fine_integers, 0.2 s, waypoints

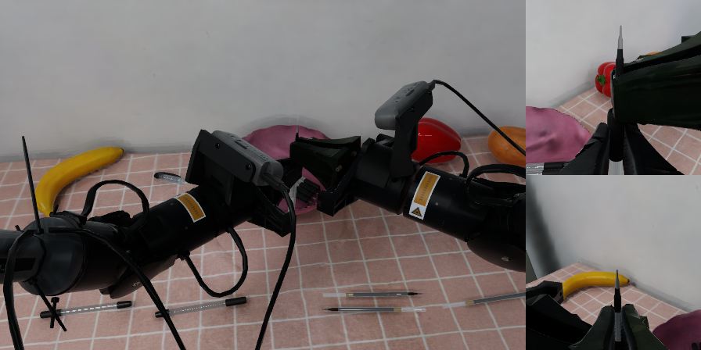R 403 -3 210, 59 81 -6, 79 -59 -17, 4. L 400 14 182, 64 -75 -19, -75 -66 7, 9. Camera 22 23 557, 70 4 -71, -1 -100 -7
40262,-327,20954,-17353,-7039,-15044,388,39997,1399,18160,18977,-7960,15216,851

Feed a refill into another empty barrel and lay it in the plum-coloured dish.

40297,-289,21168,-17256,-6941,-15096,1748,40032,1444,18172,18946,-7839,15238,484
